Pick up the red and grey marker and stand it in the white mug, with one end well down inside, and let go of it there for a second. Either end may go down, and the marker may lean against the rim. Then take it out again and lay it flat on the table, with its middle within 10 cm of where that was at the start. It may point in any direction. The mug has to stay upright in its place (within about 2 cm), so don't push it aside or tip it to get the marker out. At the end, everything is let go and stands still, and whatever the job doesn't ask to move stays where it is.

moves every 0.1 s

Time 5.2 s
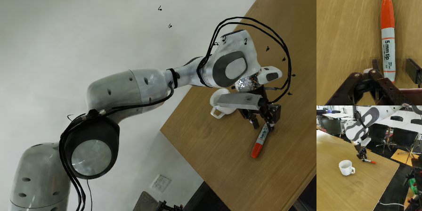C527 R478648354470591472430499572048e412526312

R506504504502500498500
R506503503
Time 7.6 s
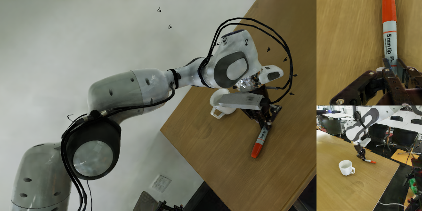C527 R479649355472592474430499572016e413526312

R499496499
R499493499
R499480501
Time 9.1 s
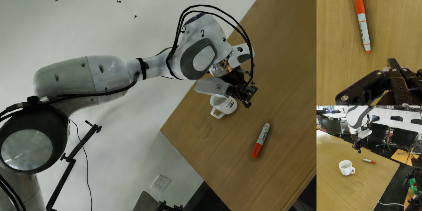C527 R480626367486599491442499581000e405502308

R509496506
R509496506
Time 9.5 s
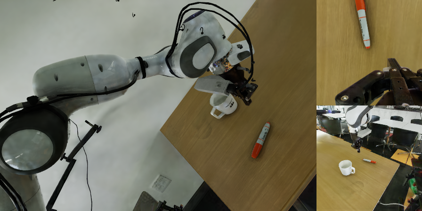C527 R482624368487599492441499581000e405502308

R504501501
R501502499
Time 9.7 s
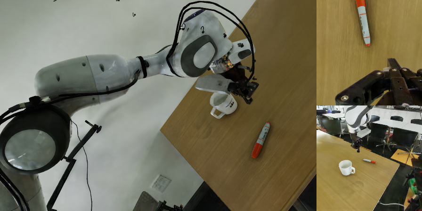C527 R483625368488599492441499581000e405503308

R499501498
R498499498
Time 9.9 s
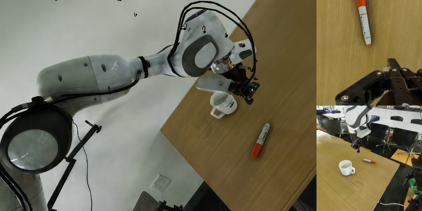C527 R483625368487599492441499581000e405504309

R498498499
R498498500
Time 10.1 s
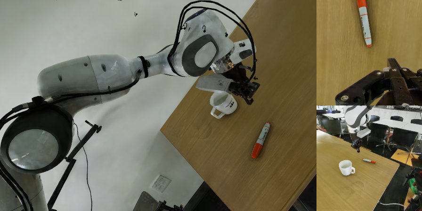C527 R483625368487599491441500581000e405504309

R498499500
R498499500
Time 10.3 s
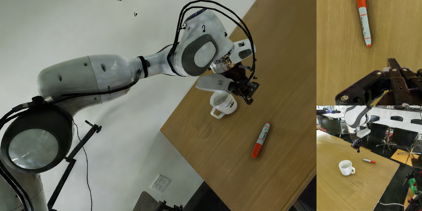C527 R483625368487599491441500581000e405504309

hold
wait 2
R498501495500500502516
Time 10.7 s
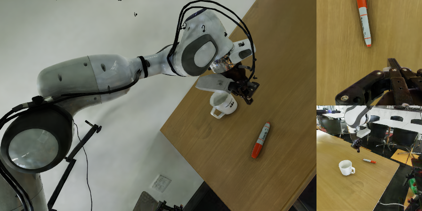C527 R483625368487599491441500581000e405504309

R498502491499499503516
R498506484496496506540
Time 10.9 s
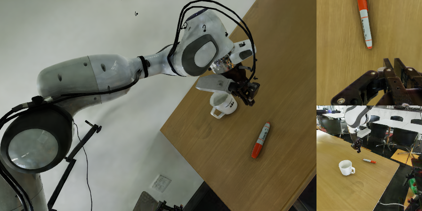C527 R482625367485598489440500580014e405504309

R498510480494494509535
R500515477492492511532
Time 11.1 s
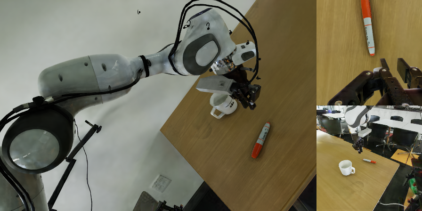C527 R480626363481597485438500579028e406505309

R503520476491491512525
R506522479492491510515
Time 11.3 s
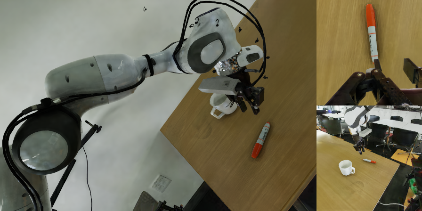C527 R479628360475595480435498576046e408509310

R508522483493492507505
R509519489495494504500
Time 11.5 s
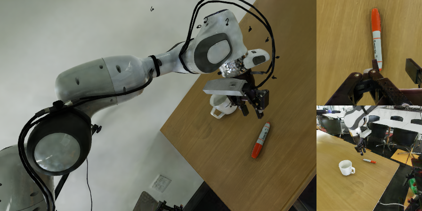C527 R478631357471593476433498574048e409513310

R509514493497496502500
R509508496498498500500
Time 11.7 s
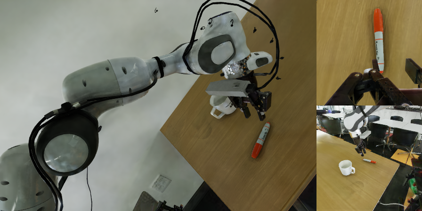C527 R478633356470592475432498573048e410516311

R509504497
R509502497
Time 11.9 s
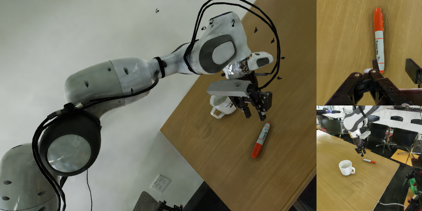C527 R479633357470592475431498573048e410517311

R508502496
R507502496
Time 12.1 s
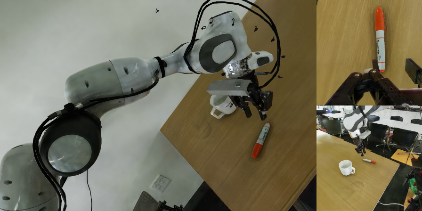C527 R479633357471592474431498573048e411517311

R506503497
R503502499
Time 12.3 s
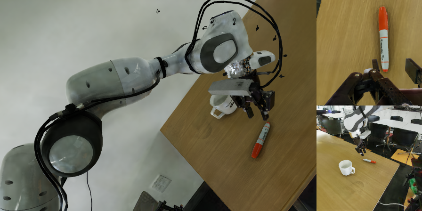C527 R481633355471592473431500572048e411518311

hold
R499501502
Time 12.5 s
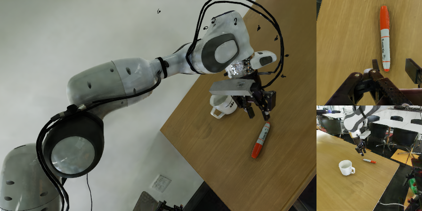C527 R481634355471592473431500572048e411518310

R498500502
R498499501
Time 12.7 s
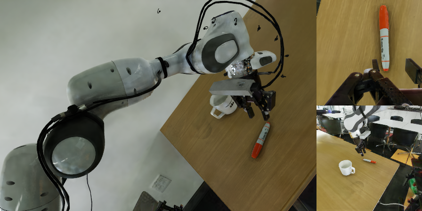C527 R481634356471592473431499572048e411518310

hold
hold
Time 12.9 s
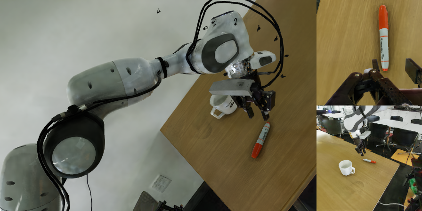C527 R481634356471592474431499572048e412518310

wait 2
R499504499
R498509498
R496519497
R495529496
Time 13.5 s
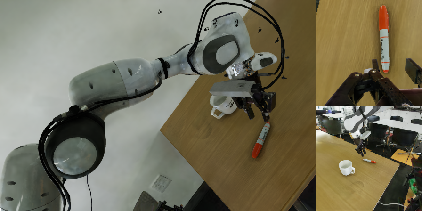C527 R480635355471592473431499572048e412519310

R496534496
R498537497
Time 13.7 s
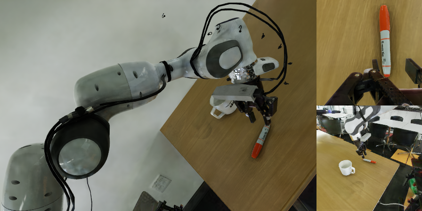C527 R479639354470591473431499572048e412521311

R500532499
R501527501
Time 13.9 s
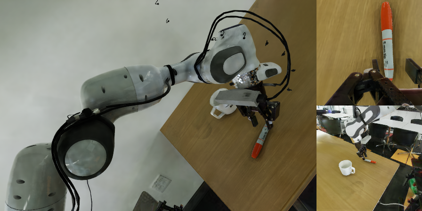C527 R478644354469591472431499572048e413523311

R503519502502501498500
R504513503502501497500
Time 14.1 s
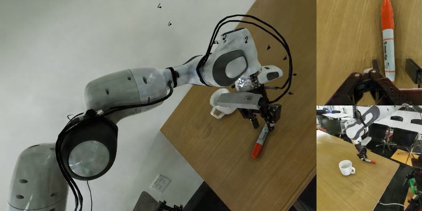C527 R478647353469591472431498572048e413525311

R505508504502501497500
R505506504502501497500
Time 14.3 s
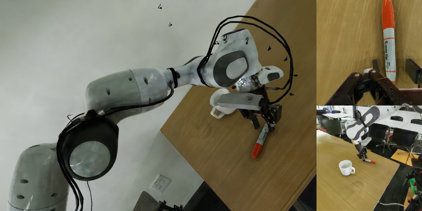C527 R478647353469591472431499572048e413525311

R504505504
R504505504
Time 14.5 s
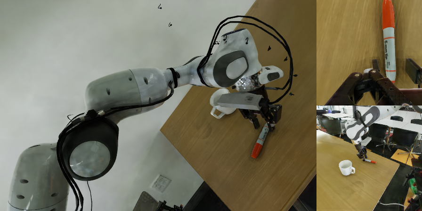C527 R478647353470591473431499572048e413525311

R504505503501501498460
R502505502501500498460
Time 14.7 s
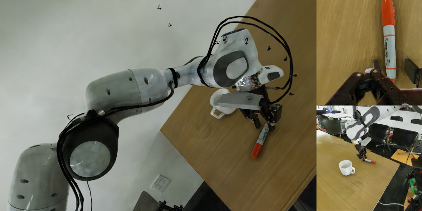C527 R479648354471592473431499572039e413525311

R501504501501500499460
R500503500500500500466
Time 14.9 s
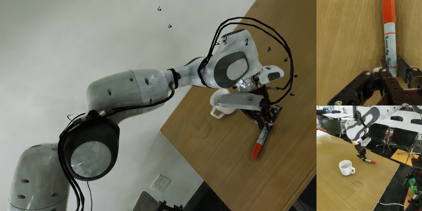C527 R479649354471592474431499572019e413525311

R499501500500500500476
R499500500500500500486
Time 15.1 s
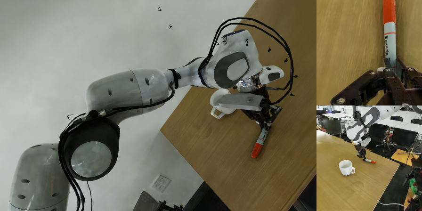C527 R479649354471592474431499572014e413525311

R499500500500500500486
R499500500500500500486
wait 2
R499498500
R499497500
R499495500
R499493500
R499491500
R499490500
R499490500
R499491499
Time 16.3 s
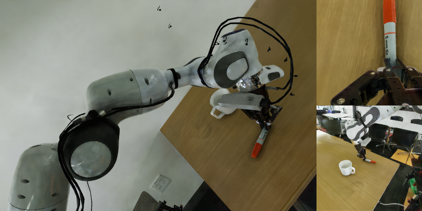C527 R479648354471592474431499572014e413525311

R498491499
R498492499
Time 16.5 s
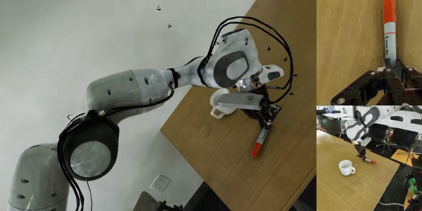C527 R480648354472592474431499572014e413525311

R498493499
R497494498
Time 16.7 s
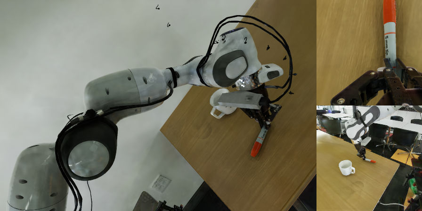C527 R480647354472592474431499572014e413524311

R497496498
R498498499
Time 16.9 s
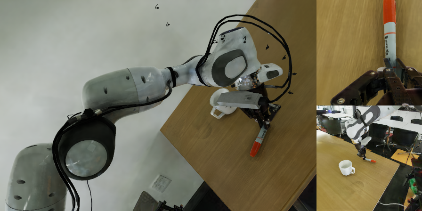C527 R479646354472592474431499573014e413523311

R498500499
hold
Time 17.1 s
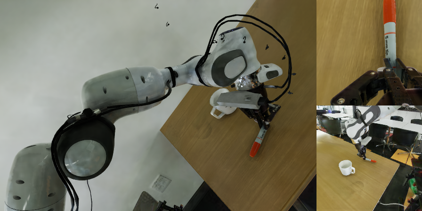C527 R479646354471592474431499573014e413523311

hold
hold
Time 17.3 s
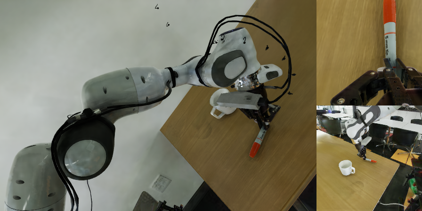C527 R479646354471592474431499573014e413523311

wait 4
R501496501
R501491501
R501476504501501499490
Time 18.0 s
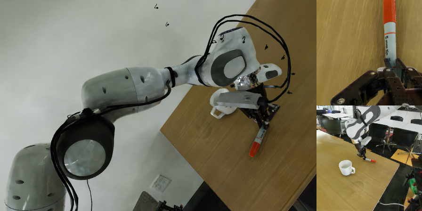C527 R479645354472592474431499572014e412522311

R500463506502502498490
R498445516506507493490
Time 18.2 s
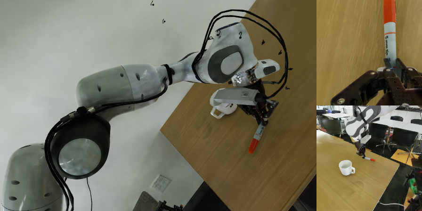C527 R480642355473593475431499573014e412521311

R494432525510512489490
R491428540514516484490
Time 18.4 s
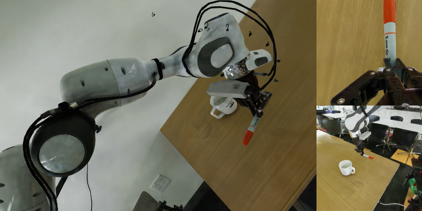C527 R482631361478596482436500577014e409511309

R487428549516519480490
R483437558517521477490
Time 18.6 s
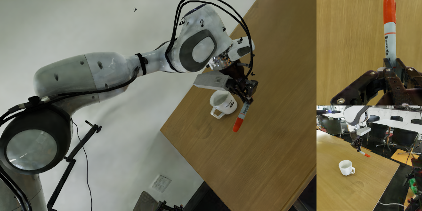C527 R482622367485598489441500581014e405503308

R482446562516522476490
R482459563514521476490
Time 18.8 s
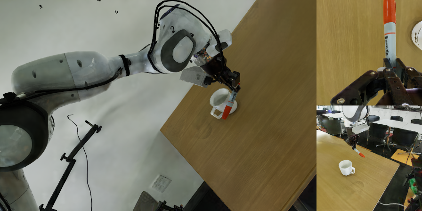C527 R481613378497600499450500587014e399495308

R487469561512520477490
R493480555509516479490
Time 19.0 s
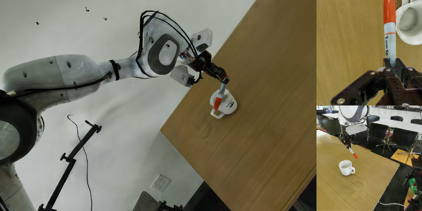C527 R477606391511599507462498592014e392490311

R498488550507514481490
R502496540504510485490
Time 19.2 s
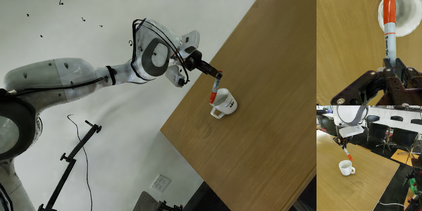C527 R475603398518598509467498594014e388490313

R506501533503508488490
R510505524501505491490
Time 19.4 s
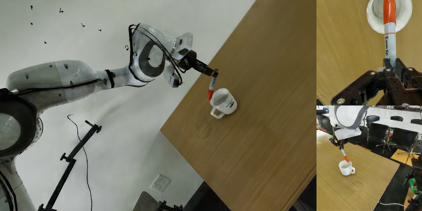C527 R473602403524597510471498596014e385490315

R513506518501503493490
R515505513500501495490
